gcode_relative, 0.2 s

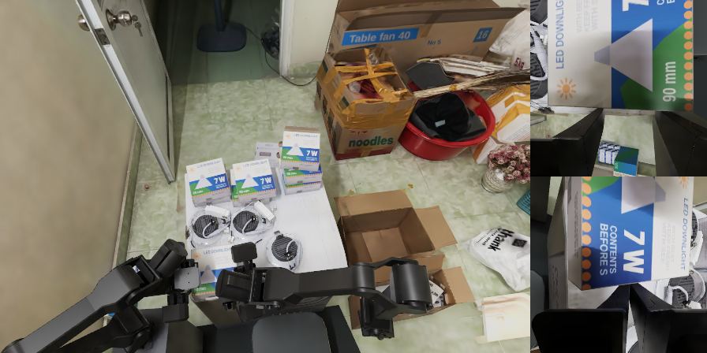R 132 39 71, 49 36 -79, 83 9 55, 0. L 122 179 74, 27 -30 -92, -96 -9 -26, 48. Camera -120 -27 929, 55 -2 -83, -5 -100 -1

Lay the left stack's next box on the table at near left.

T1 G91 G1 X0.7 Y-0.1 Z-10.4 A0.1 B0.3 C0.3 S0.0
T2 G91 G1 X0.8 Y0.1 Z-11.6 A0.0 B0.0 C0.0 S49.9
